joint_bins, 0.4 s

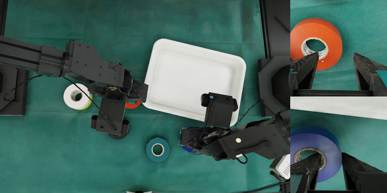R joints 29 9 33 0 47 129, -164 -181 37, -1 1 -100, -17 -99 -1, 24. L joints -4 21 11 0 58 94, -27 55 41, 0 2 -100, 15 99 1, 43. Camera -137 3 676, 16 -3 -99, 1 -100 3

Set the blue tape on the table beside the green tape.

128 128 129 128 127 128 37 128 128 128 128 128 128 164
